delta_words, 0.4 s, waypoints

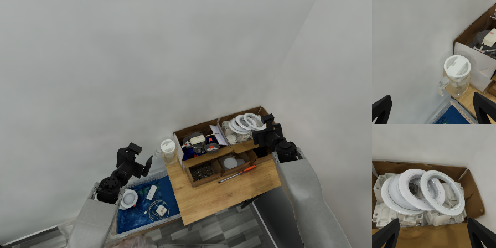R 349 712 458, -5 53 84, 95 -22 20, 76. L -183 695 325, 27 48 83, 90 17 -39, 89. Base. Camera 998, 0 83 56, 100 0 0

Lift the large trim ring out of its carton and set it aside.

R right 6 away 10 tipaway 3 ccw 14 tipright 7 close 11 L right 3 up 3 near 16 tipaway 3 cw 7 tipleft 1 B500500500
